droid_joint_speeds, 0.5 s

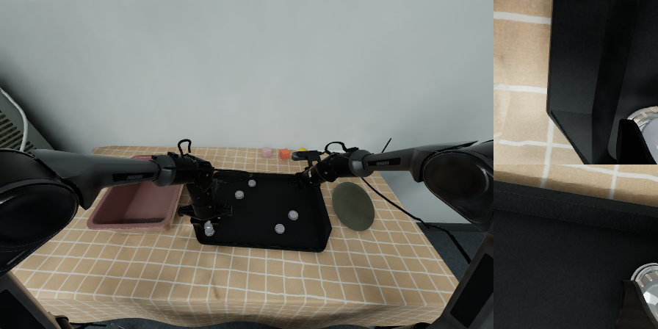R joints 15 113 -62 -20 15 27, 436 -198 29, 50 5 -87, 10 -99 0, 29. L joints -29 107 -64 -2 53 -32, 271 123 31, -5 0 -100, 1 -100 0, 29. Camera -2 13 534, 73 -1 -68, -1 -100 0

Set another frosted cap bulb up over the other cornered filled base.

[0.00, 0.01, -0.01, 0.00, 0.00, 0.00, 0.76, 0.00, -0.01, 0.02, 0.00, -0.01, 0.00, 0.76]
